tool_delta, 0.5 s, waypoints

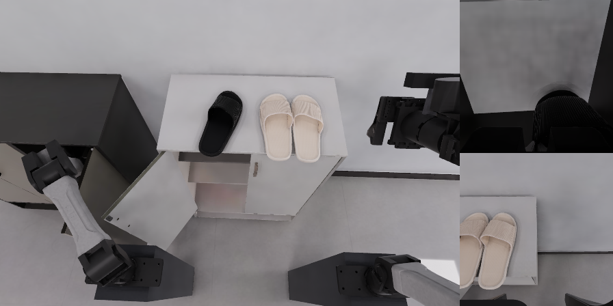R 354 525 318, 3 68 74, 100 0 -4, 73. L -576 918 589, 9 11 99, 100 2 -9, 2. Camera 736, -1 89 46, 100 1 0

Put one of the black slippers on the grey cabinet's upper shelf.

R500500500500500500501 L472514502498493496498
